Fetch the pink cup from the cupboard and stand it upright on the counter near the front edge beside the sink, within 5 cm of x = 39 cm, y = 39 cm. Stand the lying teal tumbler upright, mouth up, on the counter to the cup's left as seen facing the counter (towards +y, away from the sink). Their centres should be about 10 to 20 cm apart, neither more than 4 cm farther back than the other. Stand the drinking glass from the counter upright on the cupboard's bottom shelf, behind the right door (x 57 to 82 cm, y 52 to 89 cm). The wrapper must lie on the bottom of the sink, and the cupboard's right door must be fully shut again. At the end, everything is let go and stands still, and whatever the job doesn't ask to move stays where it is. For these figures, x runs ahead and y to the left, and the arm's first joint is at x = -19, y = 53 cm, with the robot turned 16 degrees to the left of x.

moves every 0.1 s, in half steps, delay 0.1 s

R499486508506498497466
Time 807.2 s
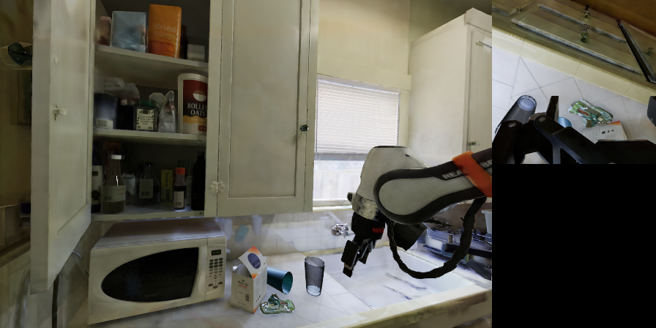C501 R580576388492597524422509438088e641489269

R498472518511494495466
R495436540526488489468
R492400562538482483477
R490366581551476476486
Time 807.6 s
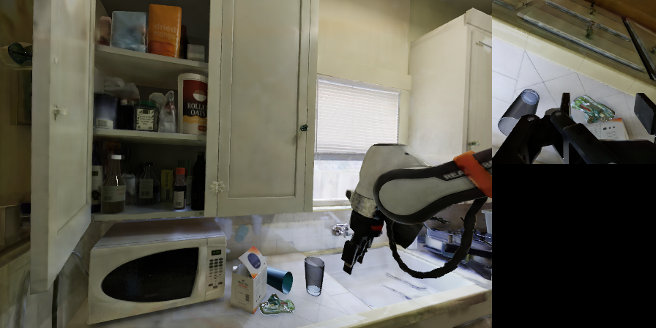C501 R579572390494596529425514436063e641489269

R490344594558472473495
R492336600562470469500
R493332602562470469500
R494332600560470469500
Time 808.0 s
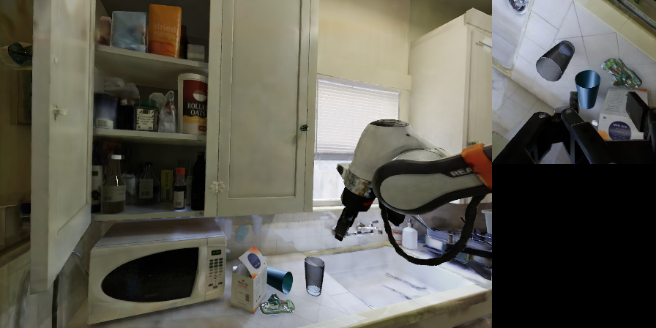C501 R577551403499584554437542434053e638490266

R492332600558470469500
R490332599559470467500
R487334601557470467500
R485336603556470469500
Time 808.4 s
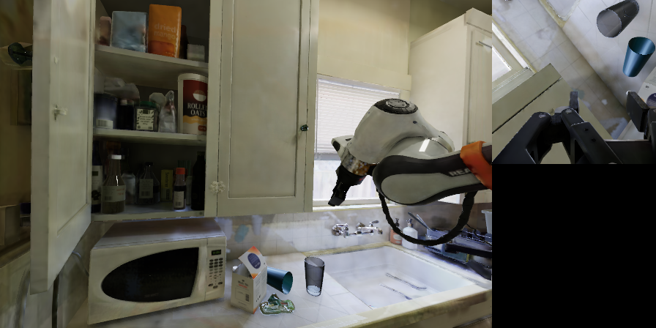C501 R575527416499563578454569444053e634489264

R483336605554470468500
R481334606554470468500
R481334606554470468500
R479334604552468470500
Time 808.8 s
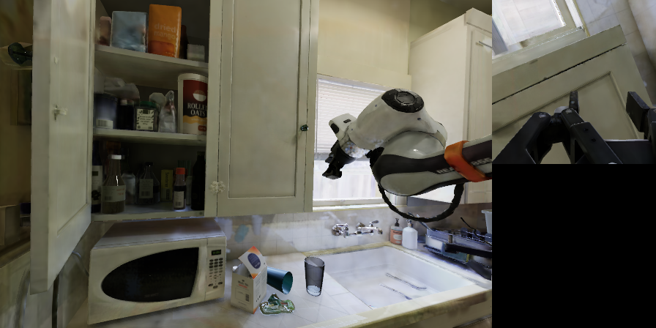C501 R574503429493539592472588461053e627486268

R479334604552466472500
R480344596548468474500
R482354593543470475500
R482376580537474478500
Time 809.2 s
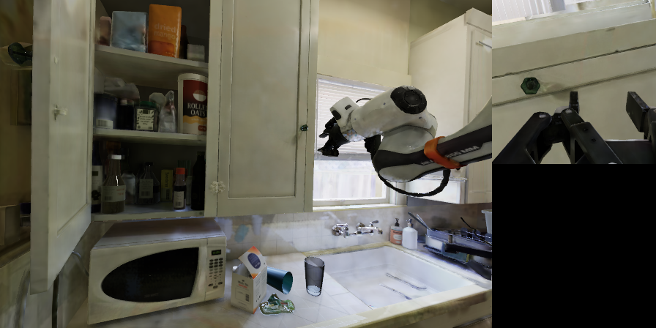C501 R572480441481516597488598482053e620482278

R481392570532476482500
R481416554524482485500
R485434542520486488500
R486454529513490492500
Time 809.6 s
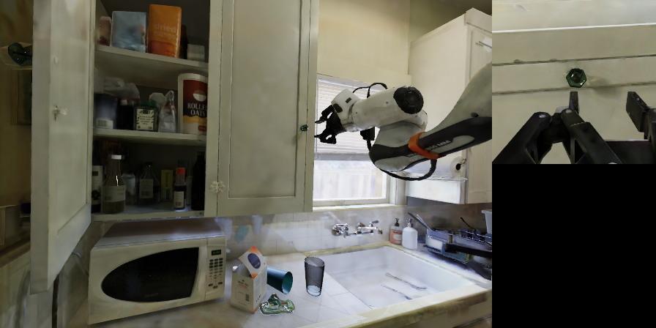C501 R571466449472504596497600495053e617480289

R492468519509494493500
R497478512507496495500
R497480508506496497500
R499482506506496497500
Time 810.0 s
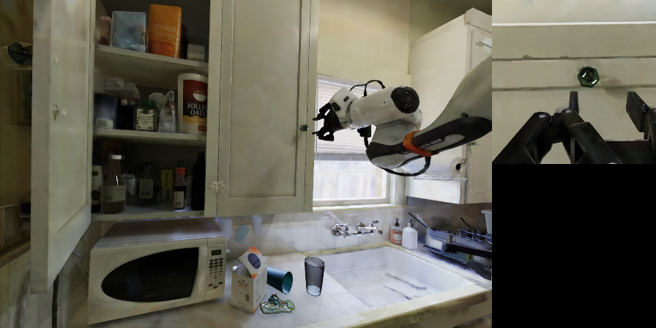C501 R569464451470502595499600498053e617479293

R499484506504498497500
R499488506
R497492506
R500496504
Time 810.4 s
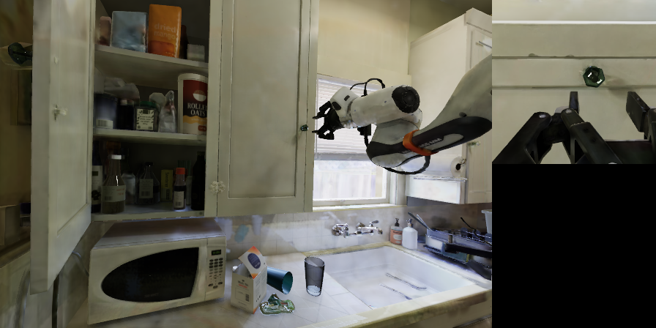C501 R569462452469500595500600499053e617479294

hold
hold
hold
hold
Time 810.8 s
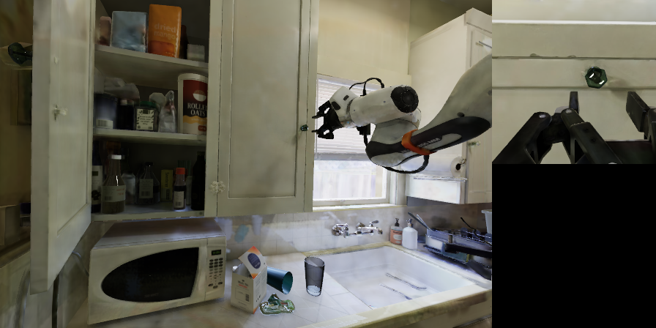C501 R569461452469500595500600500053e617479295

hold
hold
hold
hold
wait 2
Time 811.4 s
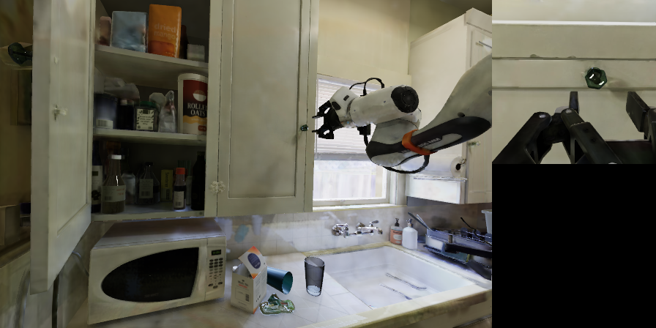C501 R570461452469500595500600500053e617479295

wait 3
R497502506
R496502516
R489506537
R483506558
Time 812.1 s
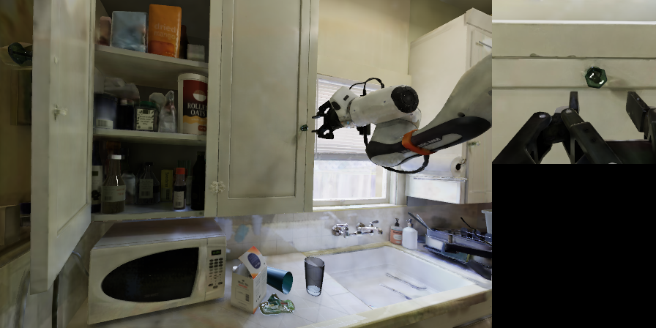C501 R569462453469500595500600500053e617479295

R476504576
R473500585
R478496582
R481494574
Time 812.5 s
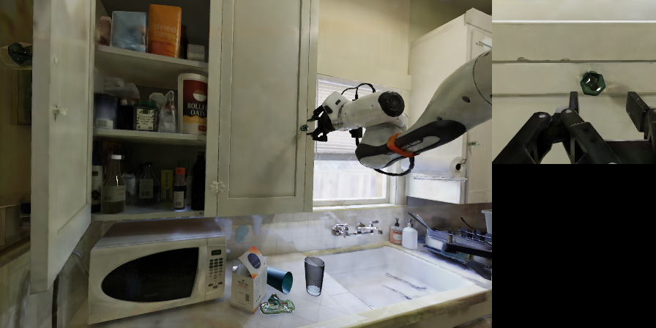C501 R566464460469501595500600498053e615479302

R489490559
R492490547
R496488532
R499490522
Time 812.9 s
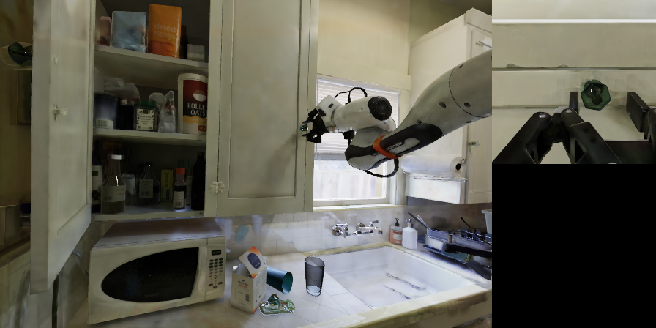C501 R564464467468501595499600499053e614480309

R500492516
R502494512
R502496512
R501498510
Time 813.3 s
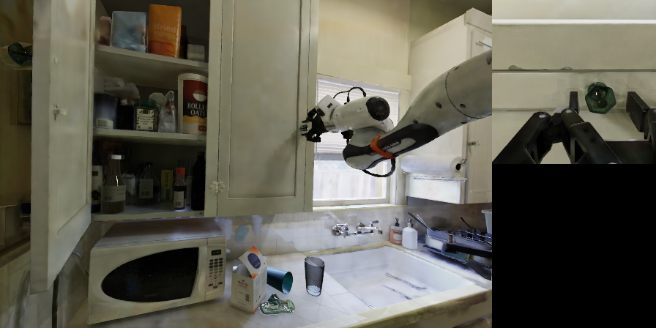C501 R564463469468500595500600499053e614480311

R501500508
R501500504
hold
hold
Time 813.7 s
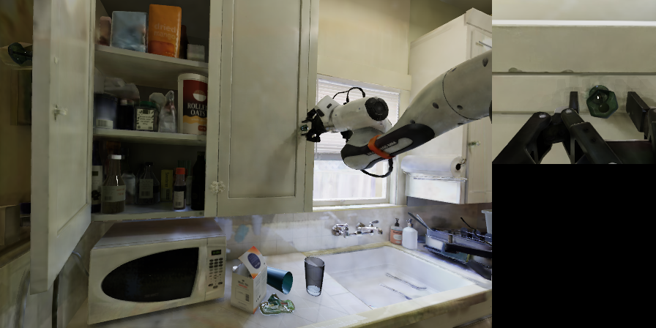C501 R564463470468500595500600500053e613480312

hold
hold
hold
hold
R498500498500500500460
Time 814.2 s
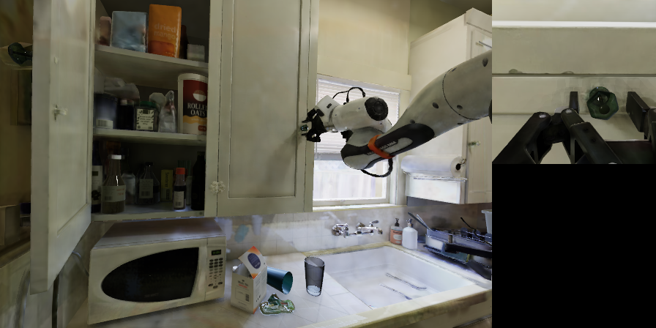C501 R564463470469500595500600500053e613480312

R498500498500500500460
R498500498500500500460
R500500498500500500460
R500502500500500500467
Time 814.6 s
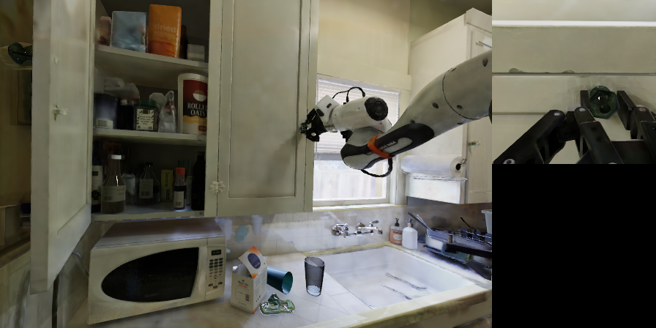C501 R564462470469500595500600500032e613480312

R500502500500500500468
R500502500500500500468
R500502500500500500468
hold
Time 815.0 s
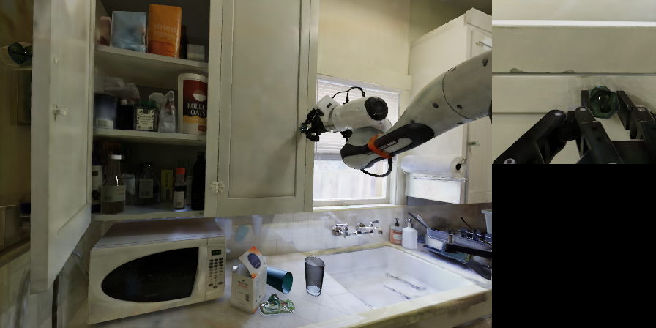C501 R564462470469500595500600500032e613480311

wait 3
R503502490
R504502480
R510502455500502500490
R515502429
R520502392500506500490
R521502362500508502490
R517502333500510502490
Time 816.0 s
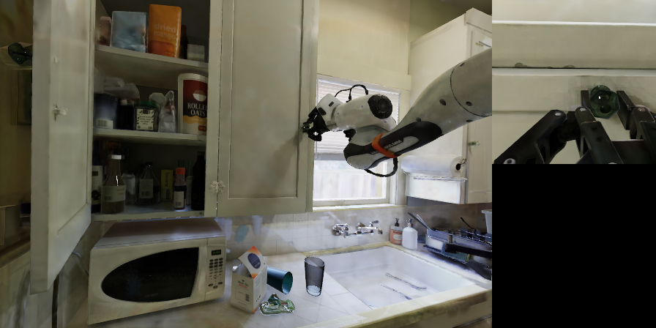C501 R565462464470500595501600500032e613480305

R511502312500510504490
R501502301500510504490
R489502295501508506490
R475502295501508506490
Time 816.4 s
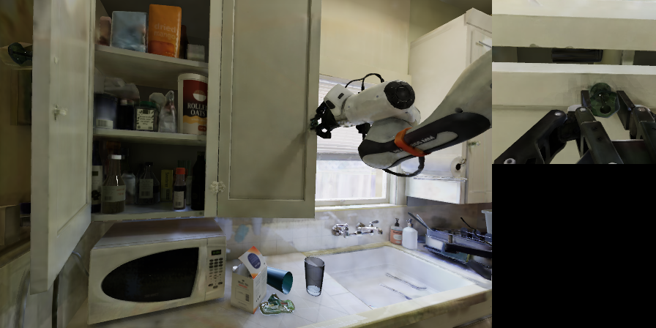C501 R567462444476501597503600499032e611482283

R465502300501506506490
R450500306503504508490
R441500313503504508490
R430500322503502508490
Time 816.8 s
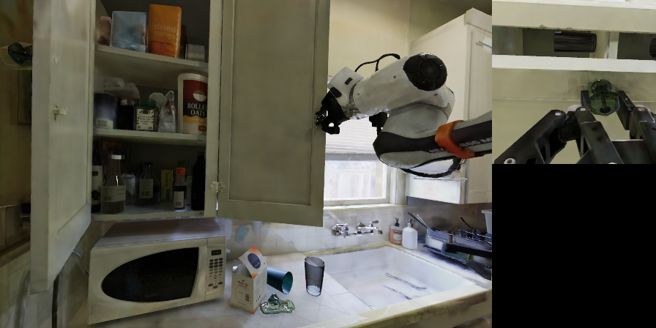C501 R563462418483502599504600499031e615491260

R420500331503504510490
R413500342503504510490
R407500353503504510490
R407500373501502510490
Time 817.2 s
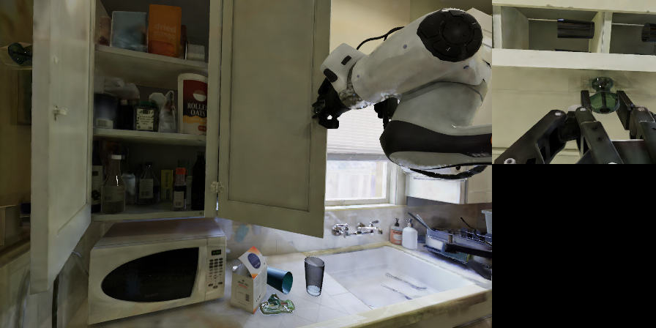C501 R551462394488501599504600500031e621502245

R411500392501504510490
R424500416499504510490
R432500433499506510490
R444500449497504512490
